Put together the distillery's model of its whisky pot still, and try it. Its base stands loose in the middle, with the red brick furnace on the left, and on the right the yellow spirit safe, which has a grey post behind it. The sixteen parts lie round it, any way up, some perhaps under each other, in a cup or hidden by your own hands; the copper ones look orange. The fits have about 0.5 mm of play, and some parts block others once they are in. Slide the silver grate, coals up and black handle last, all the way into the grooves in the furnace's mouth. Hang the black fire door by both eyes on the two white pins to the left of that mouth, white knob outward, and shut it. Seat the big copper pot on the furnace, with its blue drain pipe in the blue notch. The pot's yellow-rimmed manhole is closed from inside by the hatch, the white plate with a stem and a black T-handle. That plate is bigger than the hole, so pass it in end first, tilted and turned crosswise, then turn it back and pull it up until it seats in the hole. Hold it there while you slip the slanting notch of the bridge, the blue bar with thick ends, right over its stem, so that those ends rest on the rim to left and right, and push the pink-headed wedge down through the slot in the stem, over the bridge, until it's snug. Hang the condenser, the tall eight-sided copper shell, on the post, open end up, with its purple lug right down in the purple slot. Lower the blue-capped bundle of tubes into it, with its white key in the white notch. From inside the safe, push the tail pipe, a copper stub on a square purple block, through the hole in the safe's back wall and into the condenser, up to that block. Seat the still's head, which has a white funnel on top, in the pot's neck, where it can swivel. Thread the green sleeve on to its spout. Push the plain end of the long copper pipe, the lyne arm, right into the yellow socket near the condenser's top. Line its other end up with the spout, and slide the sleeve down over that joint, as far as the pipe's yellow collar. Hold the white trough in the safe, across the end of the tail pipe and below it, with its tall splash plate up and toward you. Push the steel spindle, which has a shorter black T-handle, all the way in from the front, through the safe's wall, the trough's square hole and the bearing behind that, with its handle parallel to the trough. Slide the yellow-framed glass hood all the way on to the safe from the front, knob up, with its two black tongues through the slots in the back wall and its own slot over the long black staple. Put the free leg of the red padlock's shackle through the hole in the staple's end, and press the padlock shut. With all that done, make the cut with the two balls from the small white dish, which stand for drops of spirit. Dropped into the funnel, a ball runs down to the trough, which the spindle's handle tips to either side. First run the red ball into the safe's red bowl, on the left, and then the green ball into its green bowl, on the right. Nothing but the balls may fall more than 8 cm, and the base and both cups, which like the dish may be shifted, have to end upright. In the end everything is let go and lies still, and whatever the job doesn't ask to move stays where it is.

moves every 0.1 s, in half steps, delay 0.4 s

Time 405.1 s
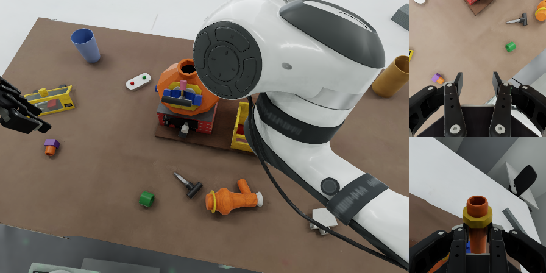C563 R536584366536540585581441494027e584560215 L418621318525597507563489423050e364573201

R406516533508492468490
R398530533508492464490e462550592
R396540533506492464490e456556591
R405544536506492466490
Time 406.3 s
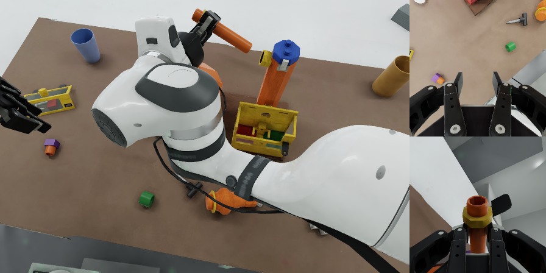C563 R505603372543520588546411498027e571575241 L418621318525597507563489423050e364573201

R507516505509494472490
R512514500509494474490
R515508493510494476490
R507498493509492482490
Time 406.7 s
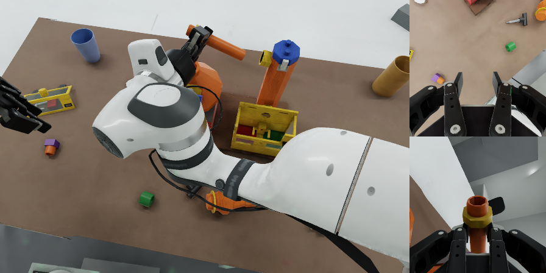C563 R503612373545515588534406499027e568579245 L418621318525597507563489423050e364573201

R506492491510492486490
R506486491510492488490
R510484490510492488490
R510484490510490488490
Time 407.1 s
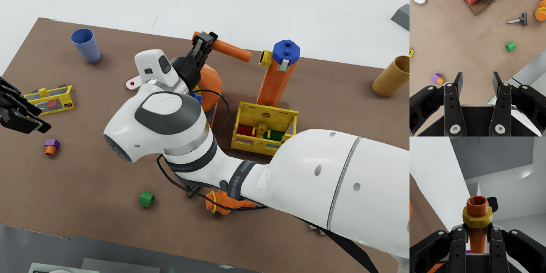C563 R507617374547511588524403499027e568580246 L418621318525597507563489423050e364573201

R506484491508490490490
R507484493508490490490
R507486493509490492490
R503486493509490492490
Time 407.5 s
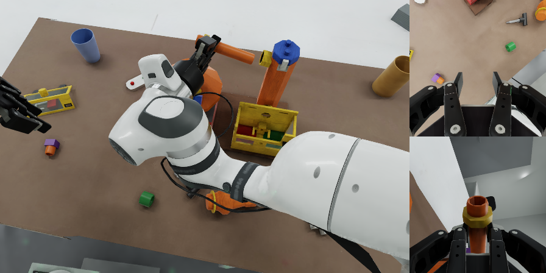C563 R508618373548510587522402499027e568579246 L418621318525597507563489423050e364573201

R499486494509490494490
R493486495509490494490
R491486497509490496490
R491486497509490496490
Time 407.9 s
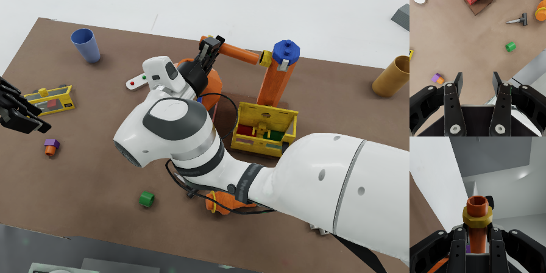C563 R511618373548508587519402499027e569578245 L418621318525597507563489423050e364573201

R491486497509490496490
R493490497508490499490
R493494497506492499490
R498496498504494501490
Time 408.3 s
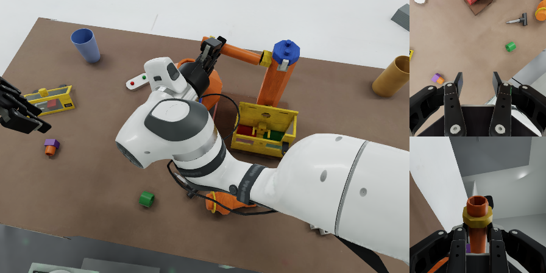C563 R512618373548508587518402498027e570578244 L418621318525597507563489423050e364573201

hold
hold
hold
hold
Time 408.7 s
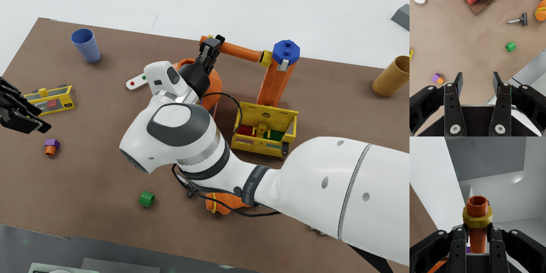C563 R511616372545504589517401496027e570576243 L418621318525597507563489423050e364573201

hold
hold
hold
hold
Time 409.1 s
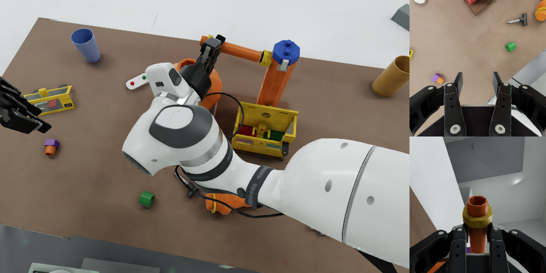C563 R511616372544503590517402495027e571576242 L418621318525597507563489423050e364573201

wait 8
R500502502
R505502503
R509502503
R511502504498500502490
R509502503
R506502499
R503500495
R503500493
R503500493
R503498493
